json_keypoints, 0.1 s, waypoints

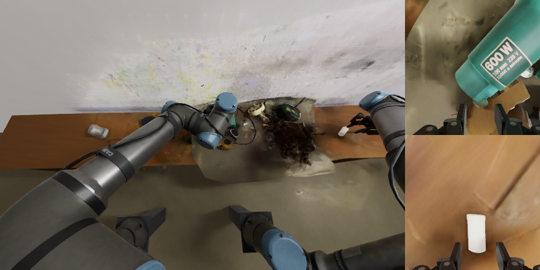R 490 -905 73, 7 -8 -99, -77 -63 0, 43. L 469 -125 75, 0 0 -100, 45 -89 0, 37. Camera 226 -33 757, 34 -2 -94, -3 -100 1
{"right": {"points": [481.5, -895.1, 192.3, 514.1, -885.3, 73.0, 465.5, -925.2, 73.0]}, "left": {"points": [468.9, -124.5, 194.7, 481.4, -150.2, 74.7, 455.9, -99.7, 74.6]}}

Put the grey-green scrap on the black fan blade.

{"right": {"points": [481.2, -892.7, 212.6, 514.2, -883.1, 93.3, 465.3, -923.3, 93.4]}, "left": {"points": [470.0, -124.5, 182.8, 474.3, -134.0, 62.8, 465.3, -116.1, 62.7]}}
